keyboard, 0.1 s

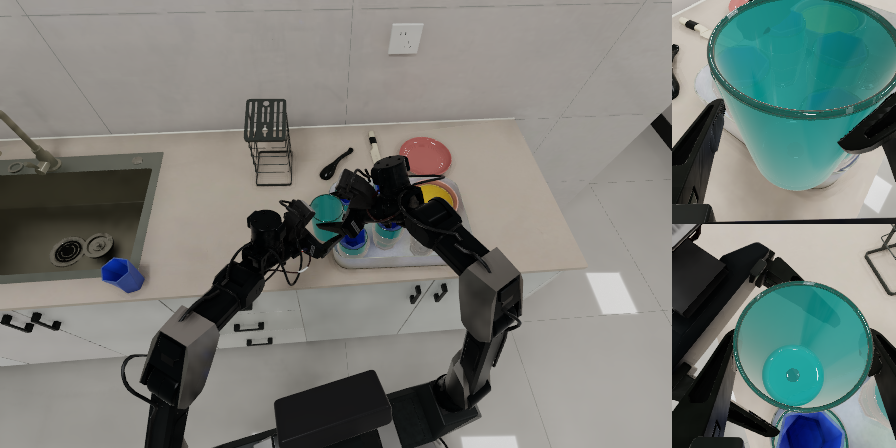R -4 640 423, -84 47 27, 29 -1 96, 72. L -4 682 423, 72 24 65, 66 1 -75, 95. Camera 869, 2 85 52, 100 -2 0

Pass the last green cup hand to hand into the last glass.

R> x41 L> r1
